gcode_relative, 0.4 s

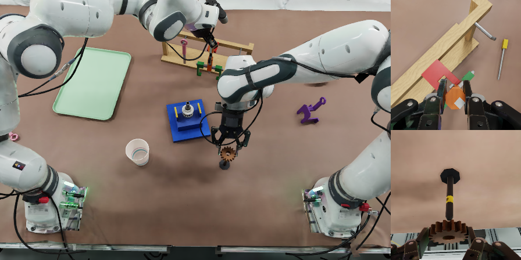R 119 -127 132, -67 4 -74, -6 -100 -1, 57. L 538 -68 244, 23 -42 -88, -87 -49 0, 22. Camera -262 6 1100, 44 -1 -90, 1 -100 2

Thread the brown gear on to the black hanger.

T1 G91 G1 X0.3 Y0.4 Z0.1 A0.0 B0.0 C0.0 S17.0
T2 G91 G1 X-0.2 Y0.0 Z0.4 A0.0 B0.0 C0.0 S0.0
